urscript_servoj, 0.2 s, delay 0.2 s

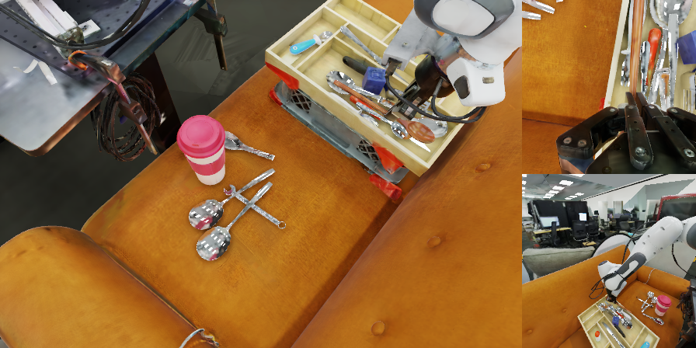R joints 11 74 5 -69 -2 128 15, 615 175 177, -26 -1 -97, 2 100 -2, 7. Camera 611 -325 730, -25 38 -89, 85 53 -1
servoj([0.1982, 1.2873, 0.0881, -1.2085, -0.0405, 2.2336, 0.2648])
rq_move(234)

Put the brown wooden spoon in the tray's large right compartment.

servoj([0.1976, 1.3848, 0.1003, -1.0923, -0.0297, 2.2131, 0.2565])
rq_move(255)
